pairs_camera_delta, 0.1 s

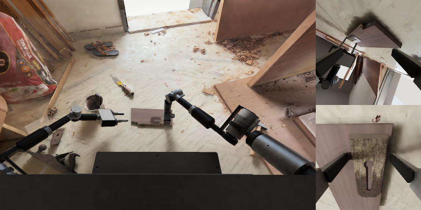R 60 111 1006, -1 50 86, -5 86 -50, 69. L -234 85 947, 81 5 58, -50 -44 74, 82. Base. Camera 954, 1 -51 -86

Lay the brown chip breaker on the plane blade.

R: position x=+3 y=-4 z=-14 rotation rx=-0.5 ry=-0.2 rz=-0.4 grip=-2 | L: position x=+0 y=+0 z=+0 rotation rx=+0.0 ry=+0.1 rz=-0.1 grip=+1 | base forward=+0 left=+0 turn_left=+0.0
